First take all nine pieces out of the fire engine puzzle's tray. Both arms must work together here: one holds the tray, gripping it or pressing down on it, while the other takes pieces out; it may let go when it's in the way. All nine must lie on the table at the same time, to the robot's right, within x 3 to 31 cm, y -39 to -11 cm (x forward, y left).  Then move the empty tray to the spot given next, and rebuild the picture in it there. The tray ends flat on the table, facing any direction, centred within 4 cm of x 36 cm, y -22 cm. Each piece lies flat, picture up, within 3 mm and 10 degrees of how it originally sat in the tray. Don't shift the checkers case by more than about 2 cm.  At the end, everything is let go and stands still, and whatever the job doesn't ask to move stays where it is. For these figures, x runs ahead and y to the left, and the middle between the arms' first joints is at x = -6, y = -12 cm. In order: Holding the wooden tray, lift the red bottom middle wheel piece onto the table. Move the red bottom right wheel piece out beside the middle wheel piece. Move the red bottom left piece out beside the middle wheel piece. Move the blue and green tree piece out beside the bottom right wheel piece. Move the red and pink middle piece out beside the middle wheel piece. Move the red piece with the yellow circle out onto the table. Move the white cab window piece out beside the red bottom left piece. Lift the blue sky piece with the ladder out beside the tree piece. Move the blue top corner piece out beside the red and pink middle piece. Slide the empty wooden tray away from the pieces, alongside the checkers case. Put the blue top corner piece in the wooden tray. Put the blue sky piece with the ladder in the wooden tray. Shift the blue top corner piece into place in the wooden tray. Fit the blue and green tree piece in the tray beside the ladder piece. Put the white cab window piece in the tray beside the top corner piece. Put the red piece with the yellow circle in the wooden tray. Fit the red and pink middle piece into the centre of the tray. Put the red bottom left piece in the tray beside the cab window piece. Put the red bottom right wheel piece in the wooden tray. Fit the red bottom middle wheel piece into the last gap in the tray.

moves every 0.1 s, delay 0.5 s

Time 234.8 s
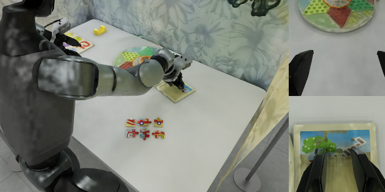C544 R532641409545585529558497419028e496589357 L440615426577561522527500404081e383607388

R498497505
R498497504
R499497504
R498497505
R498497504
R499497504
R498497504
R498497504
R498497504
R499497504
R498497504
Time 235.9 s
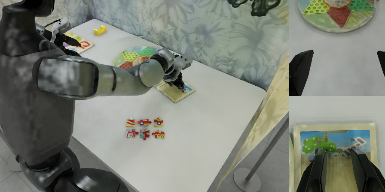C544 R532641410544585529558498419028e496589357 L440615426577561522527500404081e383607388

R499497504
R499497504
R499497504
R499497504
R499497504
R499495505
R499492505
R498493505
R498494506
R499494506
R499495506
R499495506
R499495505
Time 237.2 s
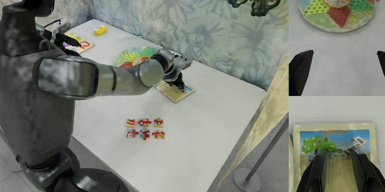C544 R532641409544585528558496419028e496589357 L440615426577561522527500404081e383607388

R499495506
R499495506
R499495506
R499495506
R499495506
R499494507
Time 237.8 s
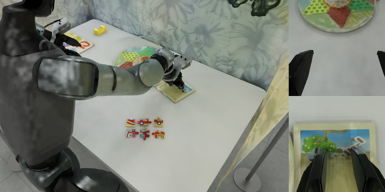C544 R532640409545585528559496419028e496589357 L440615426577561522527500404081e383607388

R499494506
R499494507
R498494507
R499495506
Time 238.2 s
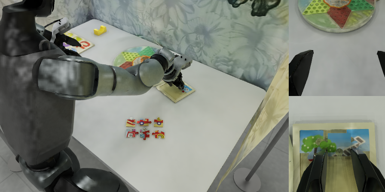C544 R532641409545585528558496419028e496589357 L440615426577561522527500404081e383607388

R499494507
R499494506
R499494506
R499494507
R498495506
R499495506
R499494507
R499495506
R499494506
R499494506
R499494507
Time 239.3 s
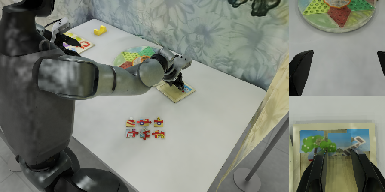C544 R532641409544585528558497419028e496589357 L440615426577561522527500404081e383607388

R498494506
R499494506
R498494507
R499495505
R499495506
R499494508502497499500
R499493511501497499500
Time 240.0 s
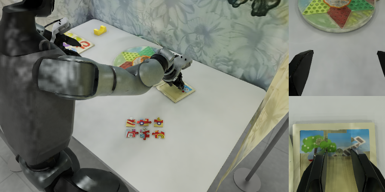C544 R532640409545585529558496419028e496589357 L440615426577561522527500404081e383607388

R499493510501497499500
R501494506
R500495505501498498500
R501495505501498498500
R501494505501498498500
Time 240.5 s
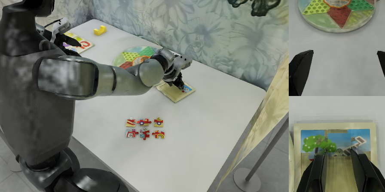C544 R531640410543585530559498420028e496589357 L440615426577561522527500404081e383607388

R501495504
R501495504
R501494504
R501495504
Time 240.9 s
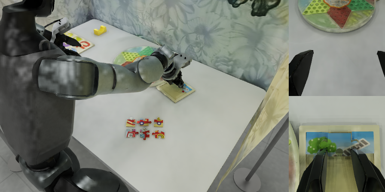C544 R531640411543585530560498420028e496588358 L440615426577561522527500404081e383607388

R501495504
R500496504
R501496504
R501495504
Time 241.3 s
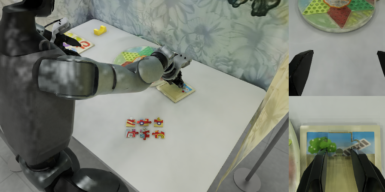C544 R531640411543585530560498420028e496588358 L440615426577561522527500404081e383607388

R500495504
R500494506501498498500
R500494506
R500495504
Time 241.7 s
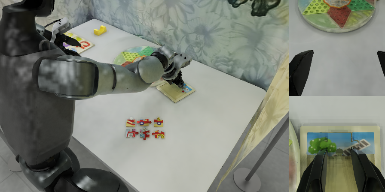C544 R532640411543585530560498420028e496588358 L440615426577561522527500404081e383607388

R500494505
R500494505
R500495504
R500495505
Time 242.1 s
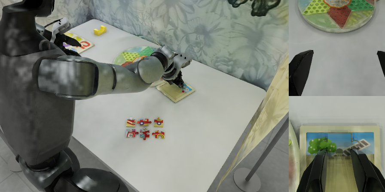C544 R532640411543585530560498420028e496588358 L440615426577561522527500404081e383607388

R501495504
R501495504
R500494505
R501495505
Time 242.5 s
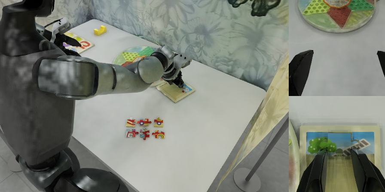C544 R531640411543585530560498420028e496588358 L440615426577561522527500404081e383607388

R500494505
R501494505
R500493506
R501495504
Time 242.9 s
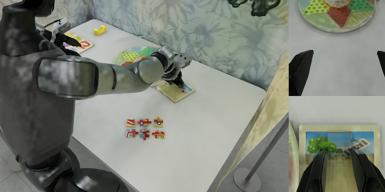C544 R532640411543585530560498420028e496588358 L440615426577561522527500404081e383607388

R500494506
R500494505
R502495504
R502495504
R503496503
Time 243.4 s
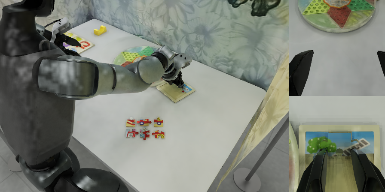C544 R532640411543585530560498420028e496588358 L440615426577561522527500404081e383607388

R502496504
R502496504
R502494505
R501495504
R500495504
R500494505
